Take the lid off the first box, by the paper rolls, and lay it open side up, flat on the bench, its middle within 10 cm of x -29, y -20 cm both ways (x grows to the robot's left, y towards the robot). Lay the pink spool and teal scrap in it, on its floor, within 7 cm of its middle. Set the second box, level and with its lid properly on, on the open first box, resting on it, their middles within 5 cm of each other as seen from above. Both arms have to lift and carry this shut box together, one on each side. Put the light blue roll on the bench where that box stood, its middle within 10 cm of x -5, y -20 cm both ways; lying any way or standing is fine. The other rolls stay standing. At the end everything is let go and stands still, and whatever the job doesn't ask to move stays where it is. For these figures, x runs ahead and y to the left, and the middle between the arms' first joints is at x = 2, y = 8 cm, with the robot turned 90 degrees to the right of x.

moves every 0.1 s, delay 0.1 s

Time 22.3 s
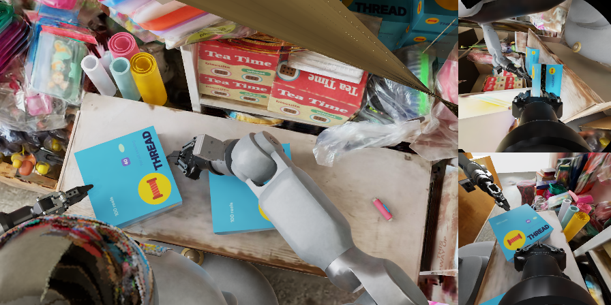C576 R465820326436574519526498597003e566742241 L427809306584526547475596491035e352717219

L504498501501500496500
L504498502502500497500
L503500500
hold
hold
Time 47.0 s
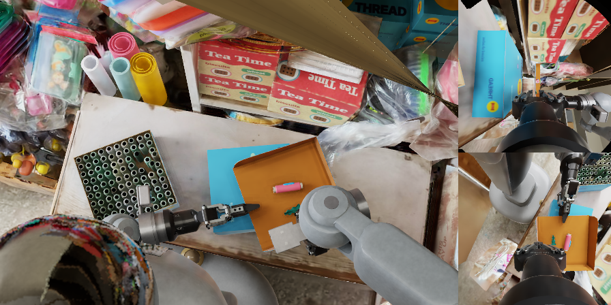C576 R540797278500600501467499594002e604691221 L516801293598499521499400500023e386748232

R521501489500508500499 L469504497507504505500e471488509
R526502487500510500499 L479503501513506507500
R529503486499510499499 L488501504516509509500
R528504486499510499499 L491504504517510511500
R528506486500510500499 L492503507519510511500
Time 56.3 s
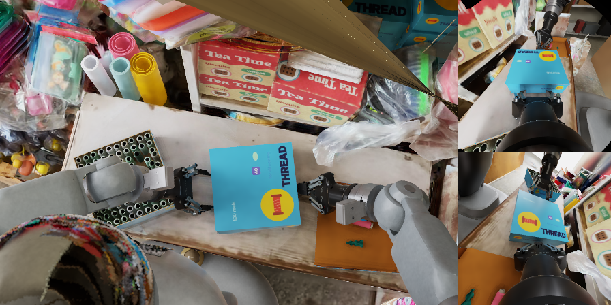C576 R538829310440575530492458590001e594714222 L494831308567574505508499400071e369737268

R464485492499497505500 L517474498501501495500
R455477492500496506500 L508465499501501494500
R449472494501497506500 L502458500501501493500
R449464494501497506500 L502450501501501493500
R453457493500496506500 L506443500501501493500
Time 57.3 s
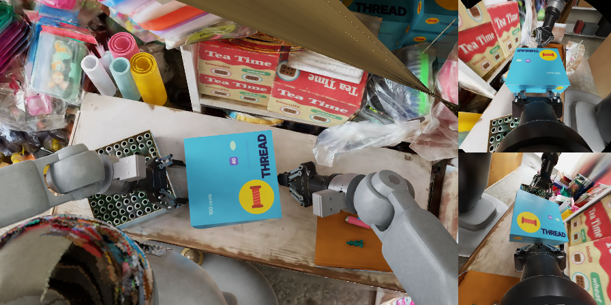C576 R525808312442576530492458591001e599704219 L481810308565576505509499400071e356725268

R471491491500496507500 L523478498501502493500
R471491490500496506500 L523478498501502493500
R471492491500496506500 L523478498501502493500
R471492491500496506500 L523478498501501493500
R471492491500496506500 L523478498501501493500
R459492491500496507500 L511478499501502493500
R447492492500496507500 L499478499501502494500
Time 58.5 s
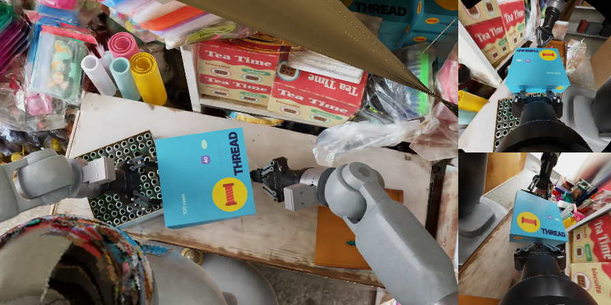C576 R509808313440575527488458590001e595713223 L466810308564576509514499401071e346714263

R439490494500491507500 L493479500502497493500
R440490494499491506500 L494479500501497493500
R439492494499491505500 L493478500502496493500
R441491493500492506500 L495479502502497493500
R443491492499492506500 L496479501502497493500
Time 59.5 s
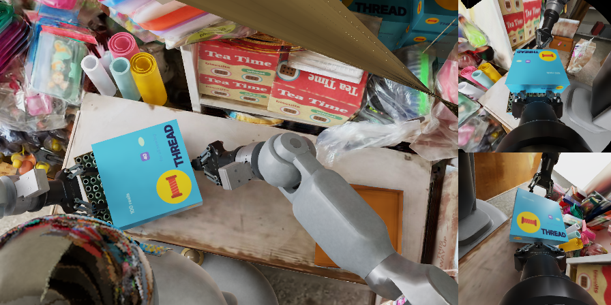C576 R476808319436575516473459587001e579731239 L435808306562576519531499405071e335687259

R446491489499492506500 L496484505502498494500
R450493490500492505500 L500483506502498494500
R453493489500493505500 L502484507503498494500
R460492487499494505500 L508484506503499493500
R468497485498495505500 L516490505503500493500
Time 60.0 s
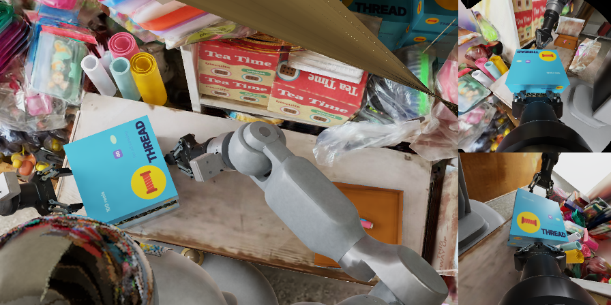C576 R463809321435575512468458585001e572736247 L422808306560576523536500407071e333679259

R473500485499495505500 L520494505503500494500
R475501484499495505500 L523494504502500494500
R475497484499496505500 L523490505502501494500
R474496484499496505500 L522490505502501494500
R474496484499496505500 L523490506502501494500
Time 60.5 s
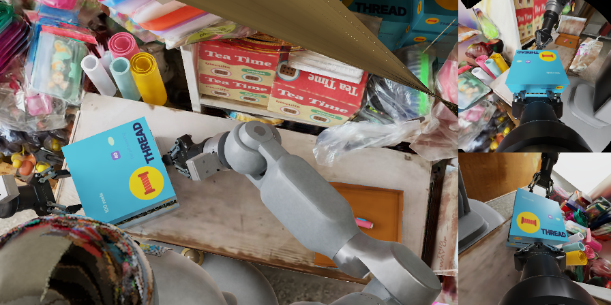C576 R462812321435575511468459585001e570738248 L421812306560576524537500407071e333681258

R474497484499496505500 L523491506502501494500
R474497484499495505500 L523491506503501494500
R474496484499495506500 L523491506503501494500
R474496484500496506500 L524490506502501493500
R475494484499496505500 L524487506502501493500
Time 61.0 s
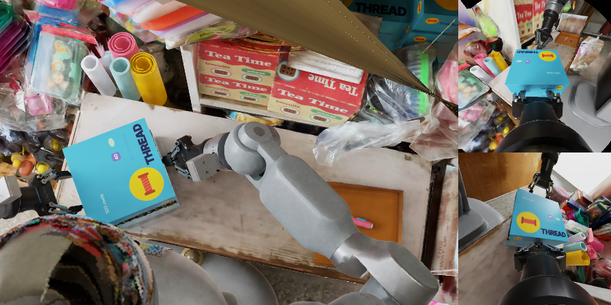C576 R462814322434575512468458585001e569738248 L421815306560576524537500407071e334684257

R475494483499496505500 L524485506502501493500
R475493483499496505500 L525484506503501493500
R475493483499496505500 L525484506503501494500
R476493483499496504500 L525484506503501494500
R476493483499496504500 L526484505502501493500
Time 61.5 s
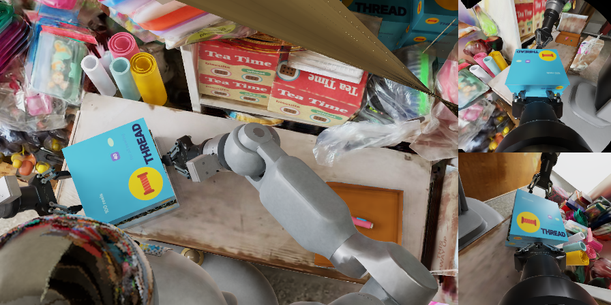C576 R461815322434575512468458585001e569738248 L421815306560576524537500407071e334684257

R476493483498496505500 L526483505502501493500
R476493483498495505500 L526483506502501493500
R476493483499495505500 L525483506503501493500
R476493483499496504500 L525483506503501494500
R476493483499496504500 L525483506503501494500
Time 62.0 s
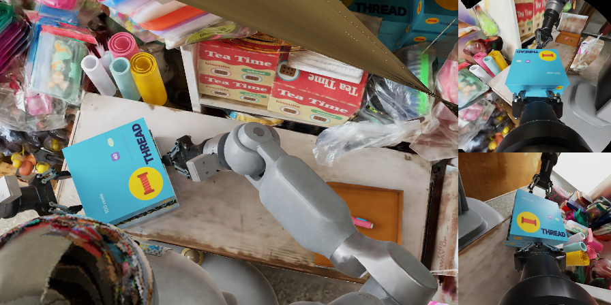C576 R461815322434575511467458585001e569738248 L421815306560576524537500407071e334684257

R476493483499496505500 L526483505502501493500
R476493483499496505500 L526483505502501493500
R476493482499496505500 L525483505503501493500
R481493484499496505500 L521486505503501493484
R486494486498496505500 L517488504503501493484
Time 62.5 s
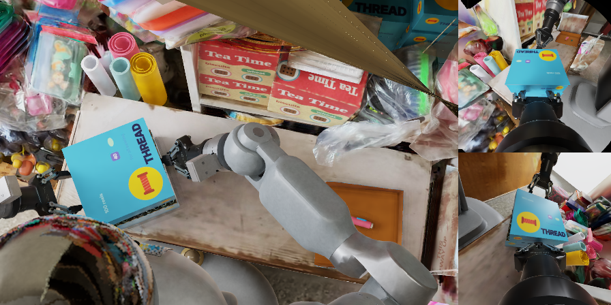C576 R461815322434574512468458585001e569738248 L421815306560576524537500407070e334684257

R495496489498496504500 L509492503502501494487
R504498493499496504500 L502496502502501495493
R516498492499497503500 L494493505501500497500
R527499492 L486489508500498499500
R540497484499501500500 L480473516500495501500
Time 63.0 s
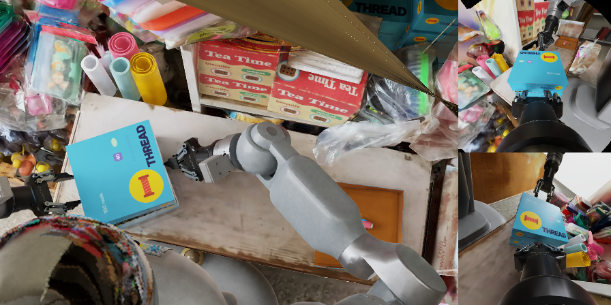C576 R466814319430571508466458584001e573735246 L419813308564572525537500407056e334682258

R547495475498501500500 L479461520499494502500
R548495469494503499500 L489461528499494502500
R546496468491505499500 L497468532498494502500
R546498466489506499500 L511481541498493502500
R547500466487507499500 L519492549499493502500
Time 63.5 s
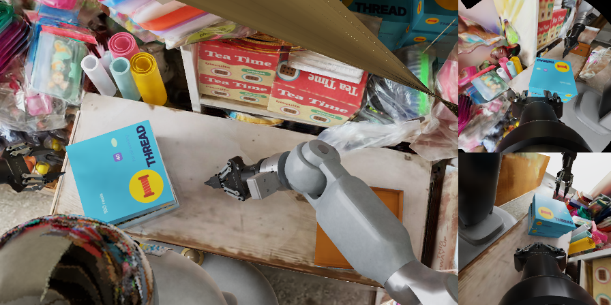C576 R490812307432573505471467590001e587724234 L411798321557576531549499413055e334668262

R546501466487507499500 L527497551499493501500
R547501466487507498500 L524498553500493502500
R547501465486507498500 L524497555500493502500
R547501467487508498500e512477479 L524498554499493502500e518568501
R538502473490506498500e508483483 L523498555499493501500e524565510
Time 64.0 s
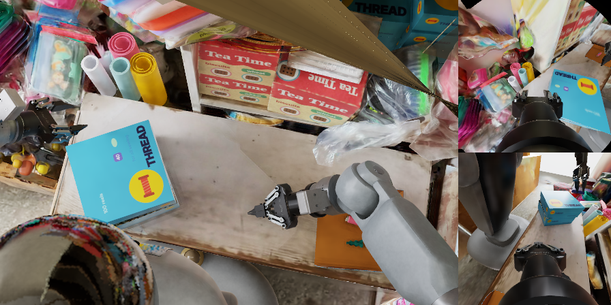C576 R516811288434575495484493599001e596711223 L423798349547581536560500420055e338694262

R528502479492504499500 L523498555499492501500
R513500490496502500500 L520501553499492502500
R505501496 L521506547499493502500
R499500498 L514521534499496501500e520513535
R498500499 L509534522499498501500
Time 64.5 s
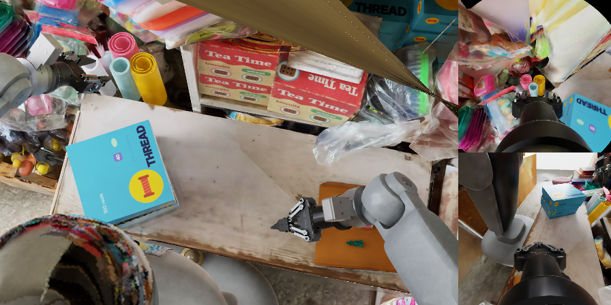C576 R524812283434575492488500599001e599706219 L433799375541581541569501428055e350715273

L503538509
L504527506
L501513504e503499508
L502505500e500496506
hold
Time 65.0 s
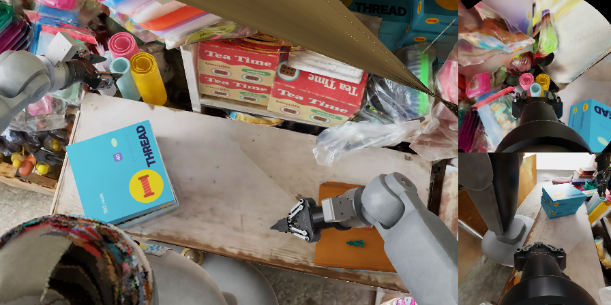C576 R524812283434575492488500599001e598706219 L435810378540583540570500429055e355719279

hold
hold
L501504500
L502508502
L504514503
L506517505e508501513
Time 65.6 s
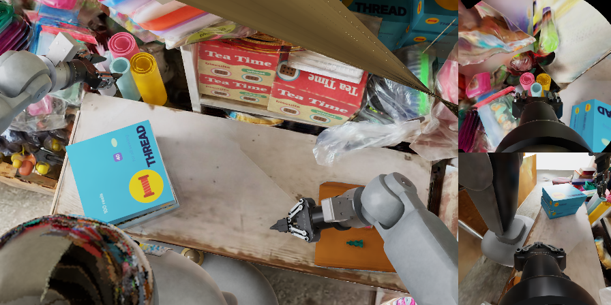C576 R523812283434575492488500599001e598706219 L435813379540583540570501429055e357719281

L506519504499501500500e508500515
L504519505
L504516503
L504512502
L502505502
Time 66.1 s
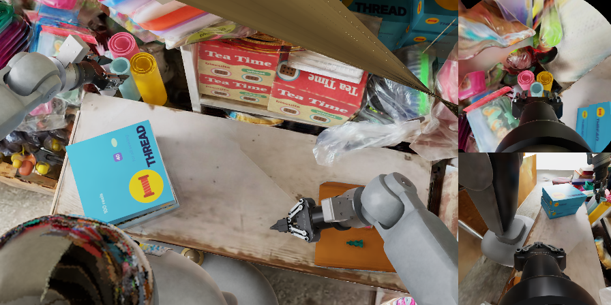C576 R523812283434575492488500599001e598706219 L437821380540583539570500428055e360721285

L502502501e501497506
L502500500e500496505
hold
hold
L501500500499500500464
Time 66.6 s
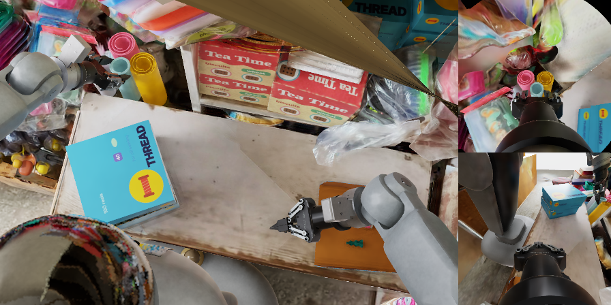C576 R523812283434575492488500599001e598706219 L437822381540583539570500428055e361720286

L501499500499500500464
L501499501500500500474
L501499500500500500491
L501499500500500500491
L501500500500500500491
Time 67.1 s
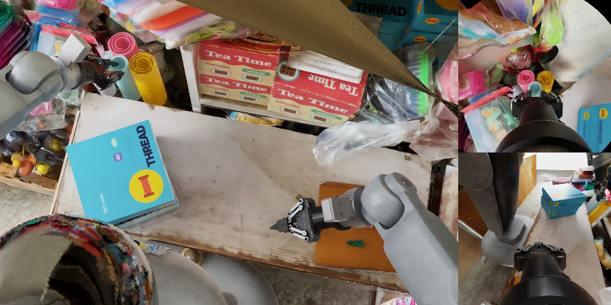C576 R523812283434575492488500599001e598706219 L437822381540583538570500428029e360720286

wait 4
L500493500
L500487500
L500467501
L500451502
L502440504e481471503
L504439502e482469504
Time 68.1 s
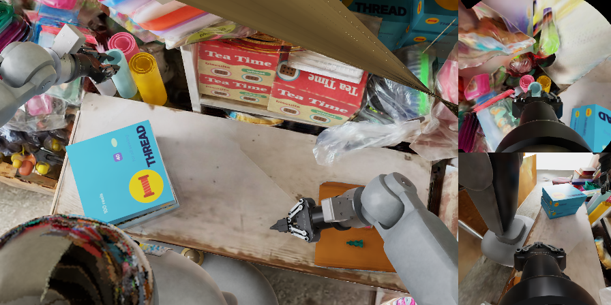C576 R523812283434575492488500599001e598706219 L437808380539584538570499429029e356714286

L501444496
L501448492500502500490
L508469478500505500490e485464503
L516490464501508501490
L534504455499509500490
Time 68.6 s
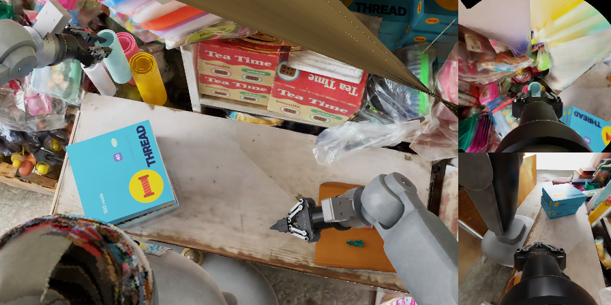C576 R523812283434575492488500599001e598706219 L439785376541583538567500426029e348698288

L546500464500508499490
L552500466500508499490
L551501464499509500490e514499522
L547499462499509500490e513497522
L543499460500509500490
